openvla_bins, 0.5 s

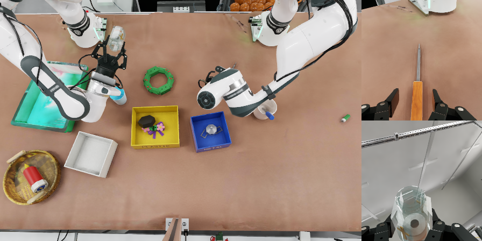R -253 -314 850, 41 -88 -24, 87 30 38, 55. L 212 -190 1075, 36 -35 87, 86 48 -16, 55. Camera 1039, -1 -32 -95

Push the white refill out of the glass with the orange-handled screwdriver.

128 128 128 128 128 128 43 128 128 128 128 127 129 161
